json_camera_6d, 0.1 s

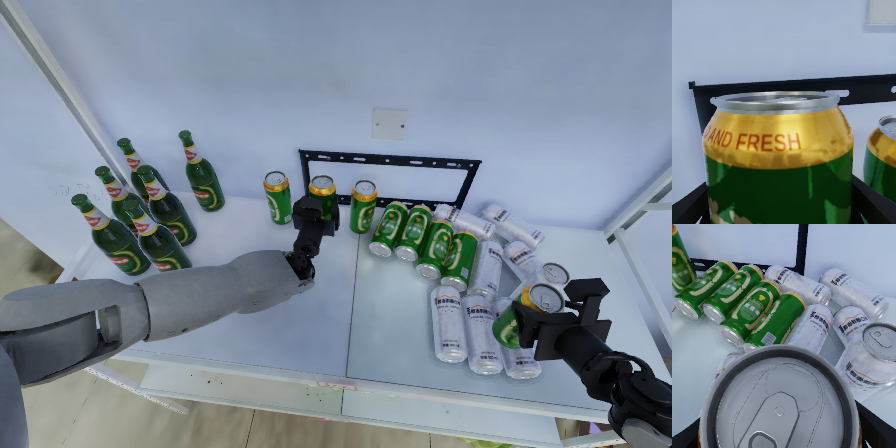R 349 143 578, -6 -37 93, 100 -6 4, 67. L -33 -69 844, 24 -83 51, 97 20 -13, 67. Base. Head 8 52. Camera 767, 0 -62 -79
{"right": {"position": [0.349, 0.143, 0.578], "rotation": [-0.038, -0.927, -0.372, 0.998, -0.057, 0.038], "gripper": 0.067}, "left": {"position": [-0.033, -0.069, 0.844], "rotation": [-0.009, -0.527, -0.850, 0.971, 0.197, -0.133], "gripper": 0.067}, "base": [0.000, 0.000, 0.000], "head": [0.140, 0.914]}

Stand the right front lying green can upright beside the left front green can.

{"right": {"position": [0.349, 0.143, 0.578], "rotation": [-0.039, -0.928, -0.371, 0.998, -0.057, 0.038], "gripper": 0.026}, "left": {"position": [-0.048, -0.087, 0.860], "rotation": [-0.015, -0.442, -0.897, 0.976, 0.188, -0.109], "gripper": 0.026}, "base": [0.000, 0.000, 0.000], "head": [0.140, 0.915]}
